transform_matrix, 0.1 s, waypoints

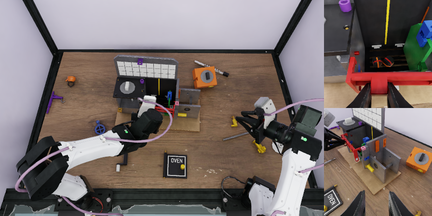R 214 -244 267, 65 66 -37, 71 -70 0, 23. L 303 69 150, 85 -14 -51, -16 -99 1, 16. Camera -178 25 979, 51 -1 -86, 0 -100 1
right matrix: 0.263 0.711 0.653 0.214 0.266 -0.704 0.659 -0.244 0.927 0.000 -0.374 0.267; gripper: 0.023
left matrix: 0.506 -0.158 0.848 0.303 -0.076 -0.987 -0.138 0.069 0.859 0.005 -0.512 0.150; gripper: 0.016

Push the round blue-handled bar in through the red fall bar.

right matrix: 0.262 0.711 0.652 0.215 0.262 -0.703 0.661 -0.244 0.929 -0.002 -0.371 0.266; gripper: 0.022
left matrix: 0.512 -0.097 0.854 0.309 -0.044 -0.995 -0.087 0.083 0.858 0.007 -0.513 0.152; gripper: 0.000
